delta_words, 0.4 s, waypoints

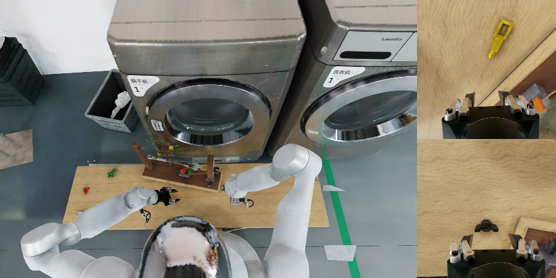R 96 1317 397, -2 96 27, -100 -1 -2, 65. L -186 1286 348, 50 82 26, -39 -5 92, 43. Camera 1491, -2 88 47, 100 2 0

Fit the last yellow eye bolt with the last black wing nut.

R up 1 away 1 tipaway 0 open 1 L left 74 down 36 near 3 tipnear 6 cw 17 tipleft 14 close 1
